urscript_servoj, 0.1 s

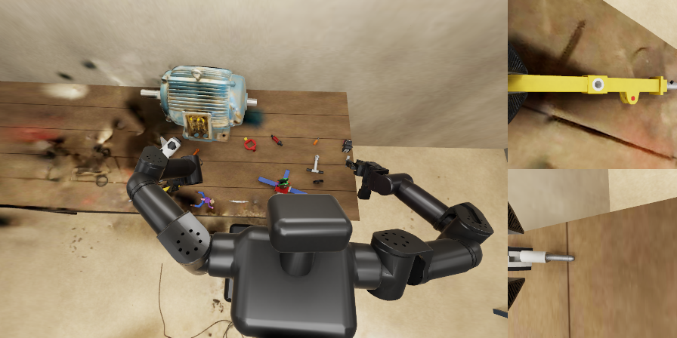R joints -38 -71 72 -96 89 -18 25, 454 -401 88, 57 0 -82, -1 100 -1, 41. L joints -76 51 -134 -85 -137 -63 17, 256 558 23, -20 50 -84, 92 40 2, 16. Camera 50 92 1179, 29 2 -96, 8 -100 0
servoj([-0.6715, -1.2478, 1.2498, -1.6734, 1.5566, -0.3109, 0.4397]) # right
rq_move(154) # right
servoj([-1.3336, 0.8868, -2.3406, -1.4802, -2.3912, -1.0959, 0.2998]) # left
rq_move(215) # left

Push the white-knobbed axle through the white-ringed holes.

servoj([-0.6682, -1.2138, 1.2505, -1.6341, 1.5546, -0.2925, 0.4503]) # right
rq_move(156) # right
rq_move(255) # left
